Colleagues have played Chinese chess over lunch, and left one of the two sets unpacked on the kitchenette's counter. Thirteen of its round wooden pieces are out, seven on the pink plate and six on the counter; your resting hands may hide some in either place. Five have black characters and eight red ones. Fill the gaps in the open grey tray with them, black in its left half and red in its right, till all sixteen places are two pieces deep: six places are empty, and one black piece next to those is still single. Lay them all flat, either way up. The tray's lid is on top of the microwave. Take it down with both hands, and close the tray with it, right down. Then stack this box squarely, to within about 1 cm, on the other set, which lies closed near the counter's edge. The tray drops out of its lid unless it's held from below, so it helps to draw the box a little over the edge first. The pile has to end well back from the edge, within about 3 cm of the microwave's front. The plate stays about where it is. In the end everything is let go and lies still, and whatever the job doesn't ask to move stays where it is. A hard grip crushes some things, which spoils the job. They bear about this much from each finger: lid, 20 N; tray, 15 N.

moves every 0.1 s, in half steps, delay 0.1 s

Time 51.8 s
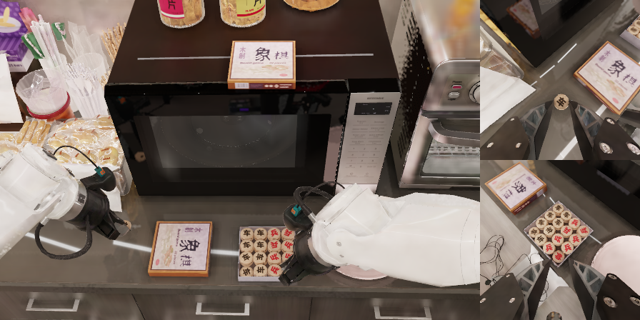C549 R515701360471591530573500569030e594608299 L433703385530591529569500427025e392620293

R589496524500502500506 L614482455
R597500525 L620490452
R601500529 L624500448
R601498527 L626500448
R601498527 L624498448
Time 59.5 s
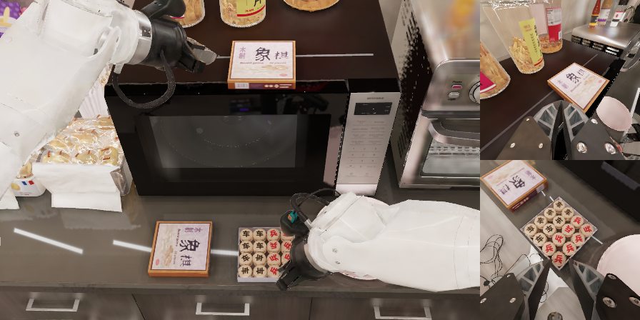C549 R513704360472591530573500568027e593611301 L484627420560560553566500425000e420601311

R502406510508502508500
R507386516515502513500
R511374520519502517473
R511370522519502517473
R513368521519502517486
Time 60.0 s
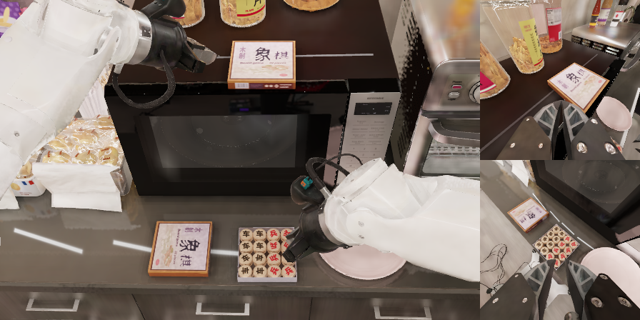C549 R514679363464585539574500568007e600604292 L484628420560560553566500425000e420601311

R511368522519502517500
R513368521521502517500
R513368521521502517500
R515368529521502519500
R516370537521502519500
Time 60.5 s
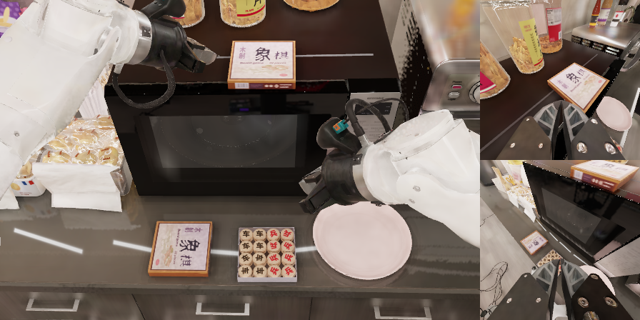C549 R517647368453571553575500567000e606601281 L484628420560560553566500425000e420601311

R517396563517502513500
R516418585512502509500
R513458604504502506500
R509484610
R507502614
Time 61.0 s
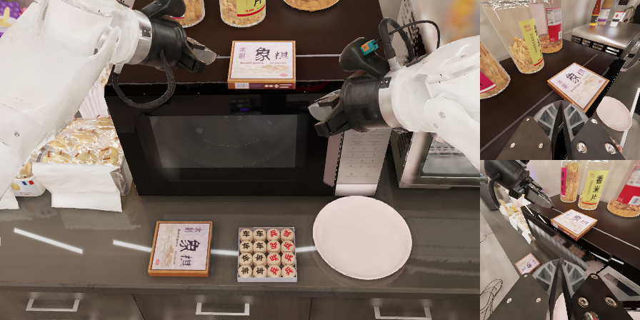C549 R521627388447560560575500566000e602599285 L484628420560560553566500425000e420601311

R507506616
R507508606
R507506596
R503504568
R502504544
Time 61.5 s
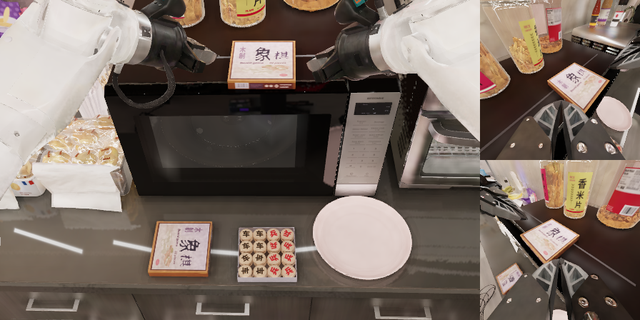C549 R523627413447560560575501566000e587599300 L484628420560560553566500425000e420601311

R499502520
R500502506
hold
hold
R500508504 L502508504
R498514508 L504516508
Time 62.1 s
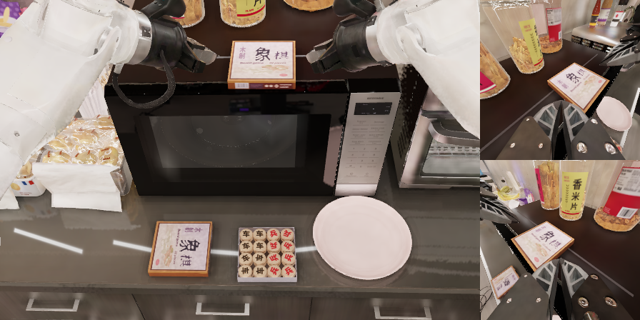C549 R523628417447560560575500566000e582600303 L485628420560560553566500425000e420601311

R497528518 L507530518
R493536524 L507538526
R493532518 L507536522
R490520510 L507524516
R488508507 L508508508
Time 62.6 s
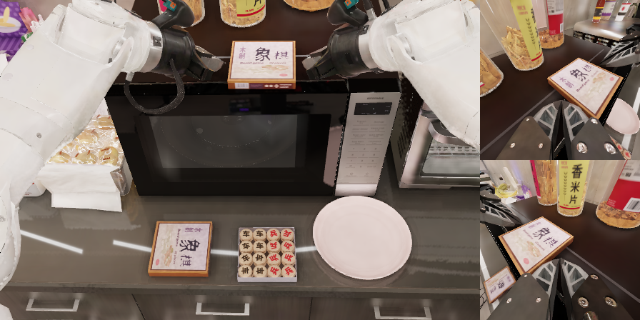C549 R522634421447560560575500566000e579602306 L487635424560560553566500425000e424604314

R486504505 L512504501
R486500503 L512500499
R488498501 L514500497
R492498500 L508500498
R494498500 L506500498
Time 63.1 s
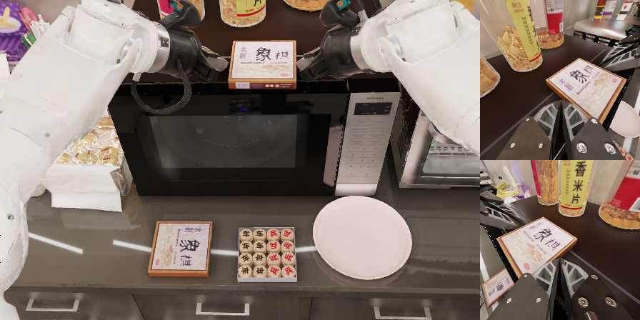C549 R519635422448560560576500565000e577603307 L489636425560560553566501425000e426605315

R494494498 L506496498
R494488498 L506490498
R494478498 L506478498
R494468498 L504470498
R494472498 L504474498
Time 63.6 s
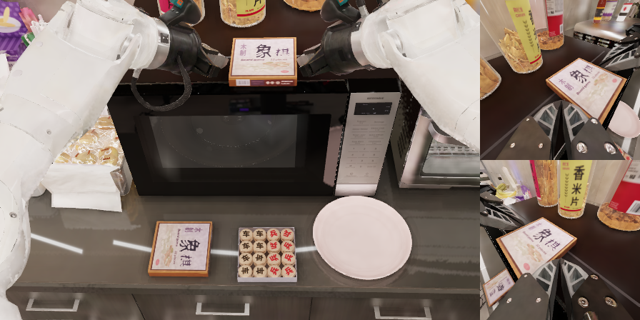C549 R520633422448561560576500565000e577602307 L489633425560560553566500425000e426604315

R492480498 L504482498
R494492498 L504492498
R494496498 L504496498
R494498496 L506498496
R494500496 L506498496
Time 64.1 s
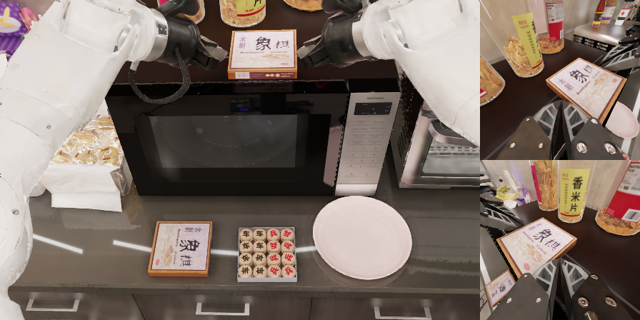C549 R520629422448560560576500565000e575601307 L489630425560560553566500425000e428603315

R494500496 L504498498
R494500496 L504500498
R494500498 L504500498
R494498498 L504500498
R496498498 L504498498
R496498498 L504498498
R496500498
R496500498
R496500498
R496500498
R496500498
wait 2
R494500490 L504498490
R493500482 L505498482
R492498460 L504498460
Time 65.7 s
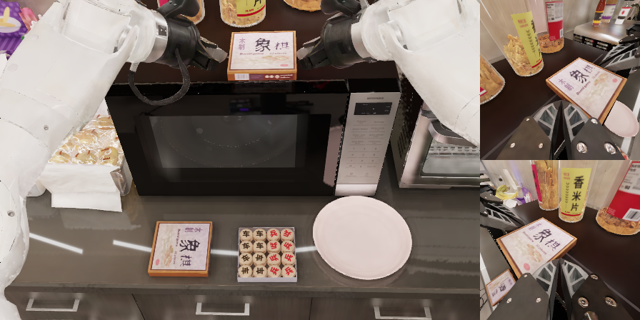C549 R519630421448561560576500565000e577601306 L488631424559560554567500426000e425603313

R493496444 L505498442
R492496420 L504496418
R494496406 L507498404500502502500
R493496398 L505498396
R495496398502496502500 L507498394
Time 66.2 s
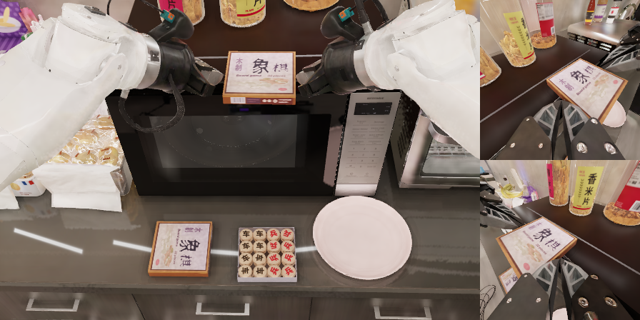C549 R518629404448561560576500565000e591599296 L487630407558560554568501427000e409602304

R493500398 L505502394
R493506400 L505508396500502500500
R492542422 L506546420
R495576444 L507578442
R496604464 L508604460498502500500
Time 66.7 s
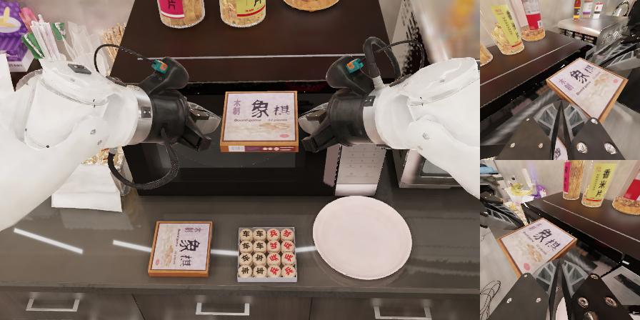C549 R517634383447559561575499566000e604602284 L486635385558560555568501427000e395606292

R497610476 L507606474
R497614482498496502500 L507608480
R495616480e514558505 L507608480500500500500
R495616480e512560507 L507608480
R495610480 L505608478
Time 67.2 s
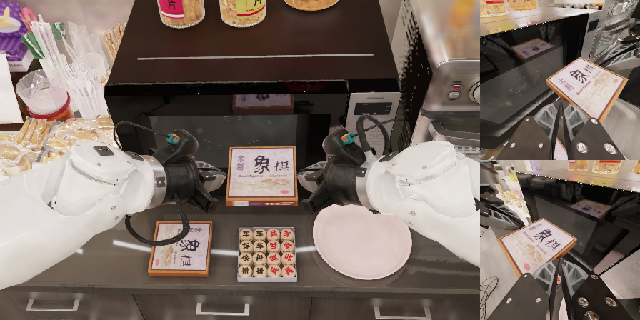C549 R517662378447559560575499567000e609613284 L486662380557560556569502428000e391615290

R495604480 L505604480e494548504
R495608480 L505602480e496548506
R495592482 L505580486
R495578484e498538508 L505566488
R498550490e500530504 L506542492
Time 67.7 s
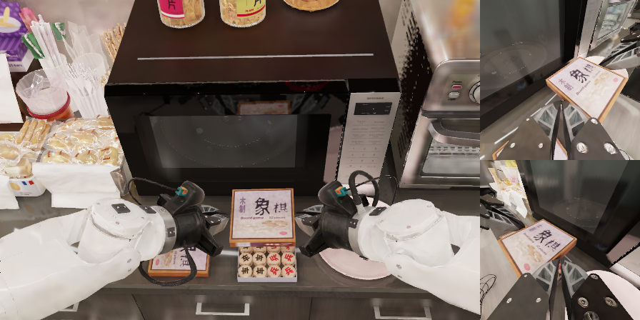C549 R516686375446559560574500567000e609622286 L486687377557561555569502428000e390624291

R496528496 L506528492
R498506502 L508512496
L506506496
R496498500 L506500498
R496498500 L506500498
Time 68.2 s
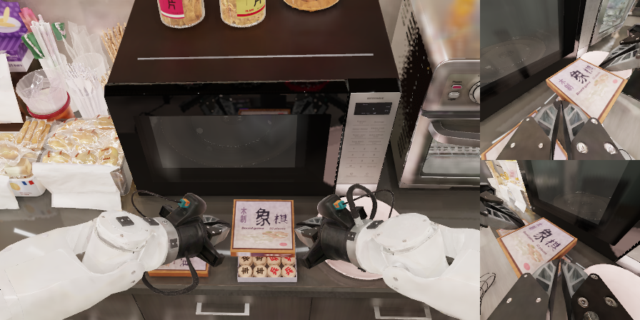C549 R516691374446560559574501567000e609625287 L486692376557561555569501428000e390626291

L506500498
L506500498
L506500498
L506500498
L506500498
L506500498
L506500498
L506500498
L506500498
R496504498500498498500 L506508496500500498500
R496510498498496496500 L506516494498500496500
R498524494494496492500 L508536490494500492500
R498534492491496488500 L507548488489498488500
R496534492492496490500 L505548486489498488500
R496530496492496492500 L506538490494500490500
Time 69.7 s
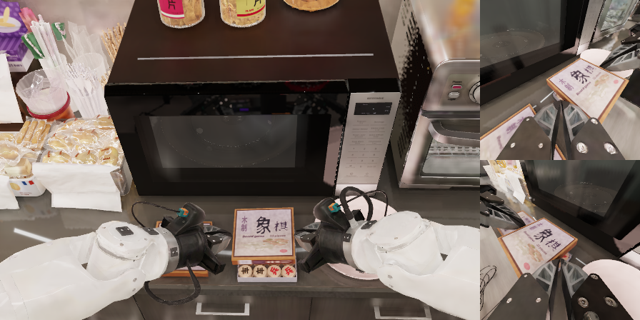C549 R516696373449566555573499568000e608625289 L486699375559560554571494429000e391628292

R496526496496498496500 L506530494496502496500
R496524496 L504524496
R498524496 L506514500
R498520498 L506514498
R498512500 L506506498
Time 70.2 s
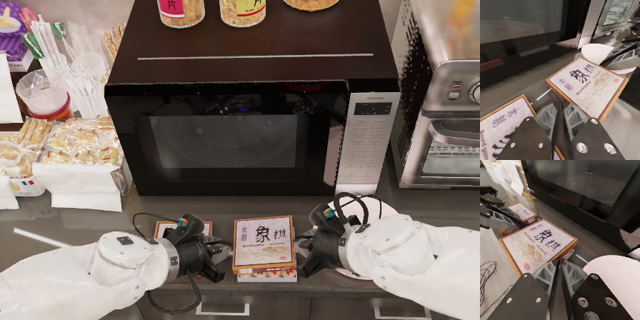C549 R516702373450568553572499569000e606626291 L486706374560560552571490430000e391630293

R498506498 L508502498
R502502496 L510498496
R506502492 L514498491e498510498
R508502490 L515498487e498510498
R505500488 L513498487
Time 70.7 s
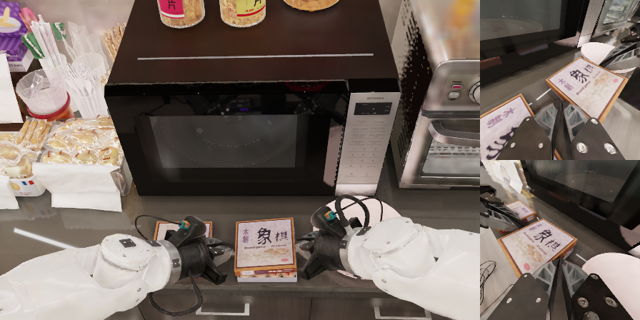C549 R517703372450568554573499569000e606627291 L487707373561560552570490430000e392631293

R502506490502498504500 L512498491506502502500
R502512490506498506500 L510500494508502504500
R503518488506500508500 L510504492508502506500
R501520488506500510500 L510504492510502508500
R504520490508500508500 L512506491508502508500
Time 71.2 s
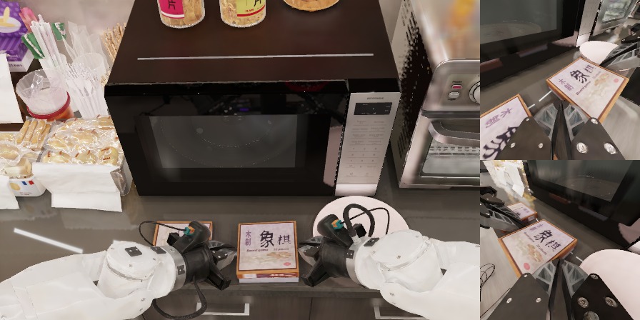C549 R518704371447563557573499569000e608629288 L488707372558560555571496430000e392632293

R504520490506498506500e509524486 L512506489508504508500
R505512486e509518484 L513506485504504504500
R505502486 L515504481
R511498477502502502500 L521502475
R516500467 L526504467
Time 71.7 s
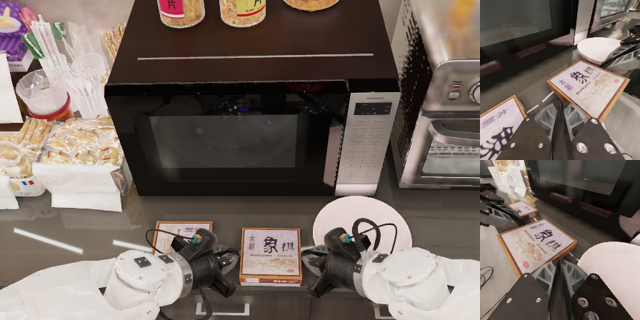C549 R520707368445559559573499569000e611632284 L490708370556560558571502429000e392632294

R522504461 L532504460500506500500
R522504463500502500500 L532502458500506500500
R515506473 L525506469
R509508482 L517510479
R502510490 L511512487
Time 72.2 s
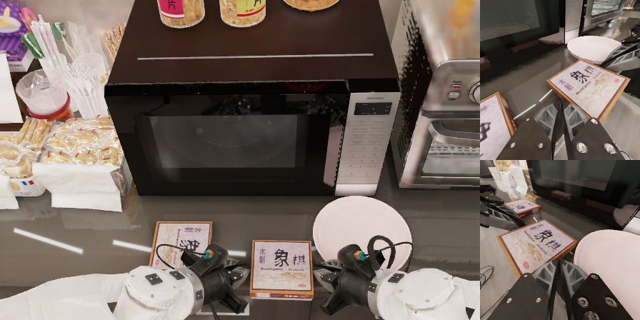C549 R525708361446559560574499568000e615632278 L494709364556560557570502429000e393633295

R500514492 L508514490
R498510496 L508510492
R496504498 L506504496
R496502496 L506504496
R496502496 L506504494
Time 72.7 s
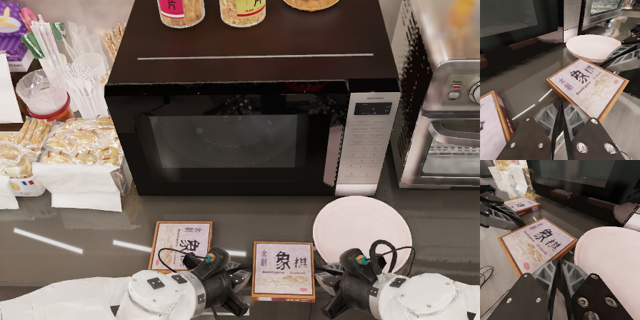C549 R525709361446559560574499567000e615633277 L495710363557560557570502428000e393634295

R496502496 L506504494
R496502496 L506504494
R496502496 L506504494
R496502496 L506504494
R496502496 L506504494
R496502496 L506504494
R496502496 L506504494
R496502496 L506504494
R496502496 L506504494
R502502496 L500504494
R506502496 L496504494
R512502495 L490502494
R518502497 L484502499
R518484501 L482482503
R518468503 L480462507
R500448500496504496500 L486454501514504507500
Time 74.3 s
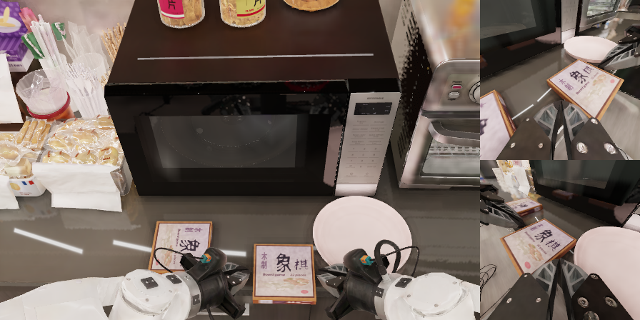C549 R526707359444559559573500569000e616632276 L494707361558560555568501427000e391633293

R484438497494506492500 L490456492529508513500
R448444492489506488500 L495478480541510520500
R423460488483508485500 L499494478549514526500
R407466482483506483540e446492591 L501504472549516526536
R405466482483504483540e432494595 L501502474549516526536e498526494
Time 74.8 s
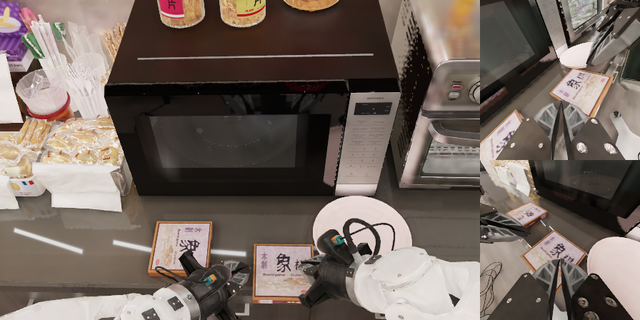C549 R515696356454571554577501564005e611627283 L494699358557548567557535426005e389632289

R413470484485504485540 L503502472549516526526e500530496
R426472494489504486540 L501502476551514526507
R452482498492504490527 L501504476551514526500
R472488503496504492512 L501504474551516526500
R490492508 L505504472551518526500
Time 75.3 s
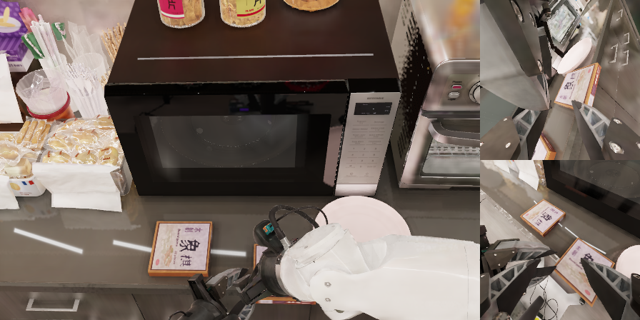C549 R497691351465582545579501561068e596623301 L495698351559527576534577447036e390637290

R497490514 L516500465549520524500
R501486520506504502500 L526502459549524522500
R503484526506504504500 L532504452549528522500e515526513
R504482534508506504500 L536508450545528522500e517526513
R502476540510508504500 L540512448541526520500
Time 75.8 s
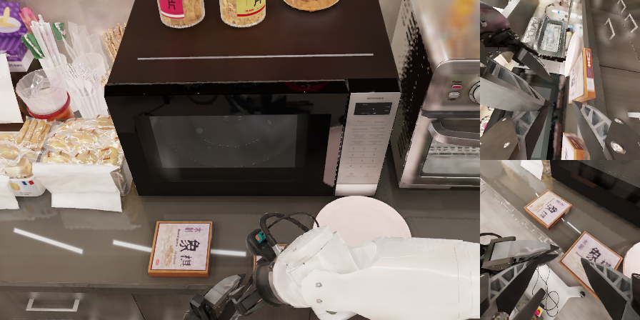C549 R496693347466585540577502563068e594623302 L493698350564505577507599488037e393640293

R502472544512508503500 L547540444520518509500
R500470546512508505500 L553568439502514500500
R500500500500500500500 L500500500500500500500
R500500500 L500500500500500500500
R501488524506504500500 L521516477
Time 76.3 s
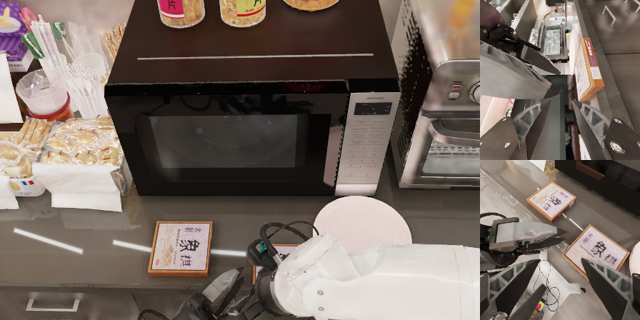C549 R496695344466587537576502565069e595623302 L494696352567497574500600504037e394641295

R505494516
R503492516 L500498496
R505494514 L502500494
R505494514 L500500494
R516494507 L500500494
R528494501 L500500494
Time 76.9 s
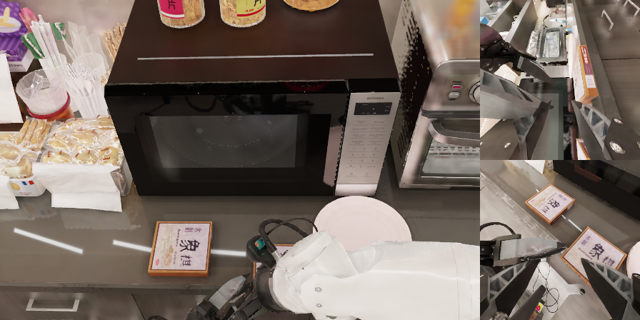C549 R497695344467586538577501564069e595623301 L495697351567497574500600504037e396643296

R548492504504504502500 L498502496
R564492507504504502500
R593488514506508502500 L502502490
R609484515508510502500 L505502478498502500500
R611484515508510502500 L518508455494506500500
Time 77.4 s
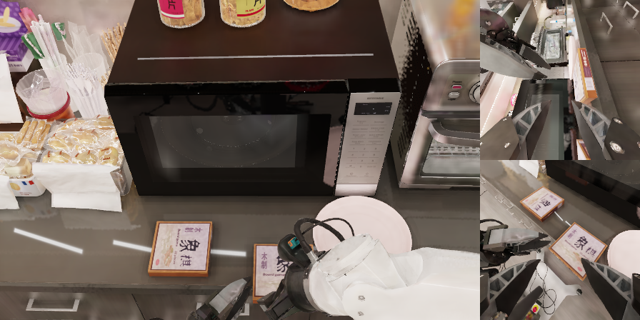C549 R510692345465584542577501563069e606623291 L496698349568496573500600504037e396644296

R605486513508510502500 L523514443492508502500
R579492512504508502500 L524538461494506502500
R554496507502506500500 L521556485
R532498506 L512550501
R518502505 L506534506
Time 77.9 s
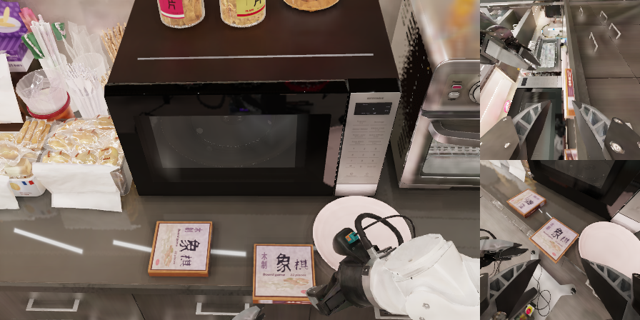C549 R527688346465581547580500560069e616625274 L501706340571500570500600500037e399648298

R510504506 L502514506e504518496
R510504504 L500504504e498510494
R510502504 L498500504
R510502504
R508502504
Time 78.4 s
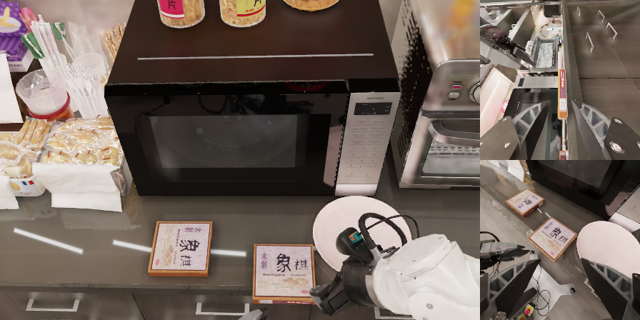C549 R528688346465581547580500560069e617625273 L502709340571500570499600500037e400652298

R506502504
R504500504
hold
hold
hold
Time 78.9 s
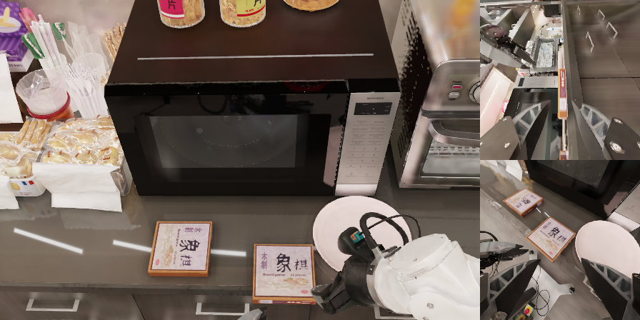C549 R528689347466581547580499560069e617625272 L502709341571500570499600501037e400652298

hold
L504500506
L511502512
L523502521
L529502529
L529500529
L525500525
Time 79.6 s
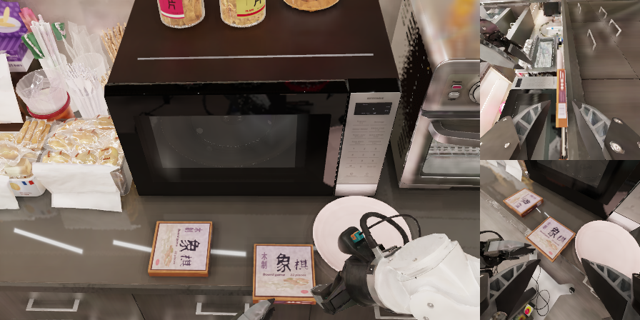C549 R528689347466581547580499560069e617625272 L506710345571500571499600500037e403653301

L519500519
L515498515
L508498510
L504498504
L502500500500500500495
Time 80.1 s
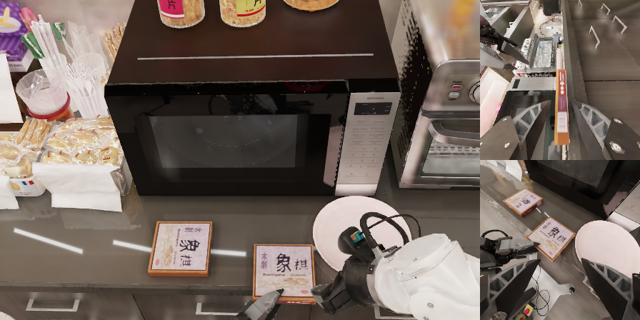C549 R528689347466581547580499560069e617625272 L510710349571500571499600500037e406654303

L502500500500500500495
L502500500500500500493
L500500500500500500493
L500500500500500500493
L500500500500500500493
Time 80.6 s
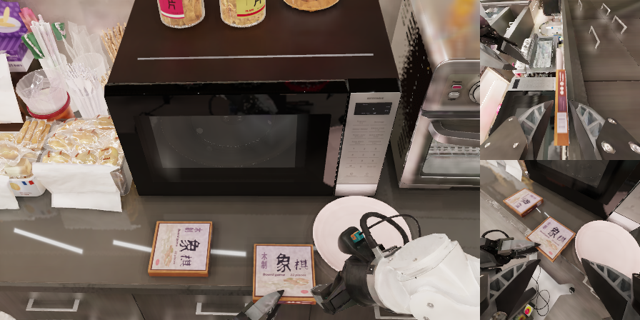C549 R528689347466581547580499560069e617625272 L510710349571500570499600500026e407654303

L500500500500500500493
L500500500500500500493
hold
hold
hold
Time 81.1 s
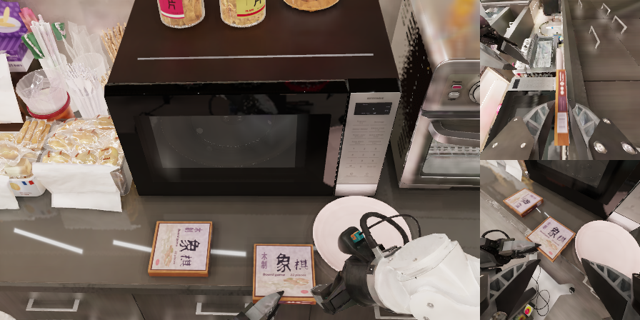C549 R528689347466581547580499560069e617625272 L510710349571500571499600500019e406653303

hold
L500492500500500500507
L500482500
L498464500
Re500488500 L498452500
R492500500e496486508 L476458503
R484504501 L454472504
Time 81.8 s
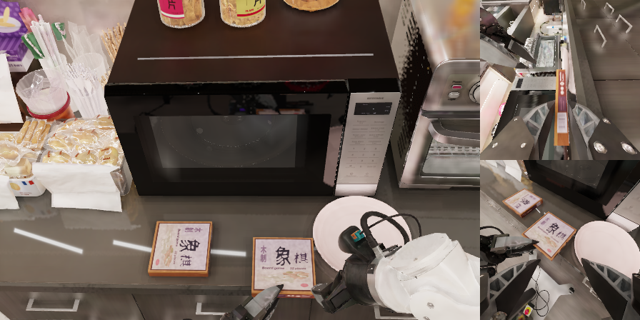C549 R528688347466581548580499559069e616624273 L509703350571500571499600500019e403649302

R466502506 L428492509e450476454
R452502510 L418496512e447478446
R426500511 L411500516
R413500516 L413498516
R401500517 L411498516
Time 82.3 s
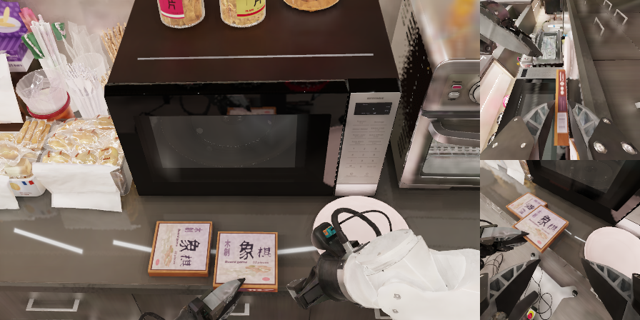C549 R517689349466581548581499559069e610622285 L490701352571501570500600500019e392642291

R397500517 L409500518
R399500517 L411500518
R403500517e423512568 L411498516
R421500514e436516551 L423498514e480494455
R434500509 L433500513e484500463
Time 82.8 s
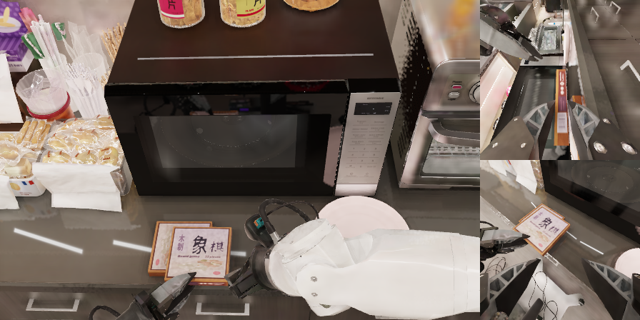C549 R493689354466581547581499559069e592621304 L469701356571500570500600500019e385637281

R458500508 L454500508
R474500505 L470498507
R488500503 L488496503
R496500502 L494494502
L500494500
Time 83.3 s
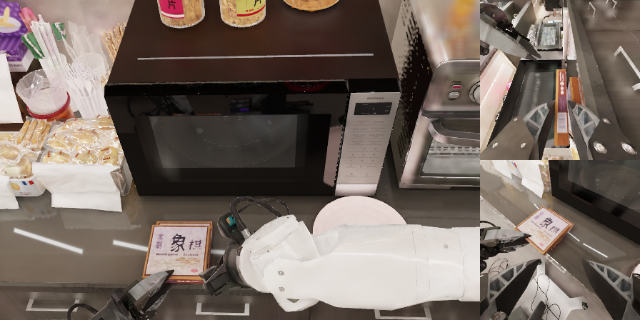C549 R485689355466581547580499560069e584622309 L460702357571501571499600500019e383637276

L500496500
L500496500
L500496500
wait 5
L500504500
L500510500500498500500
L500514502
L502516502
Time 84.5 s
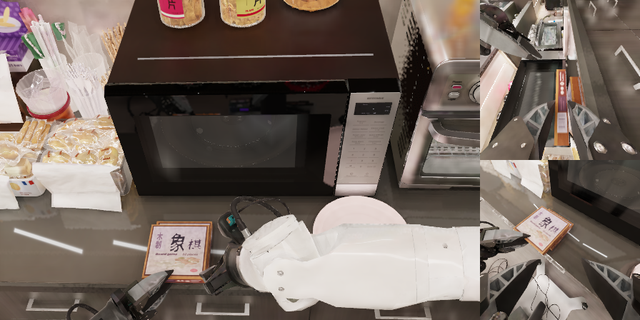C549 R485689355466581547580499560069e584622309 L460702357571500571500600500019e383637276

L500514500
L500512500
L498508500
L500506500
L500504500500500500514
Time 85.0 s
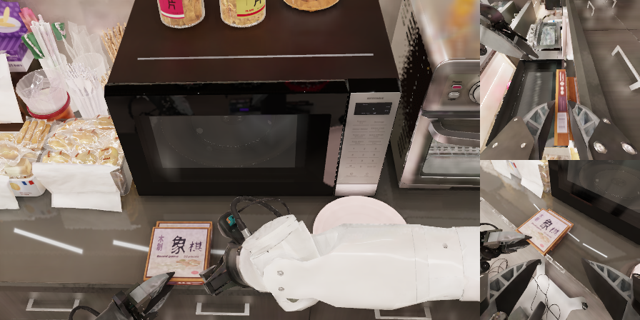C549 R485689355466581547580499560069e584622309 L460704357570500571500600501019e384638278

L500504500500500500509
L500504500
L500506500
L500504500
hold
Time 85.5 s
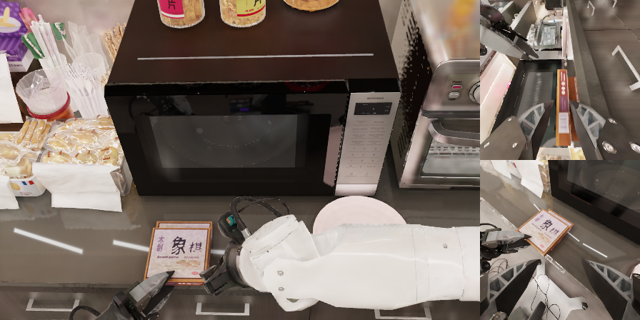C549 R485689355466581547580499560069e584622309 L460704358570500571500600501028e384638278

R492502496498506500500 L490502490
R486504495496512500500 L481502481
R465510490492524498500 L471502469
R451512486490536496500 L466500462
R431516477486544495500 L450498466
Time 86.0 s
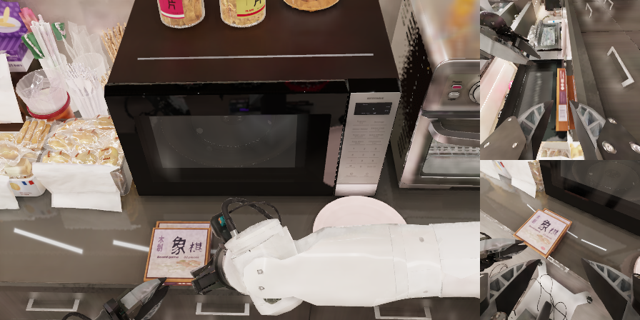C549 R483690355472583548587501550069e579622312 L457705354570500571499600501028e383638275

R425516476484548495500 L441496475
R423518474484548495500 L411492488
R425520476482550497500 L390488493
R437528481486542497500e386496493 L372486498
R451534486488532497500e409496488 L370486496
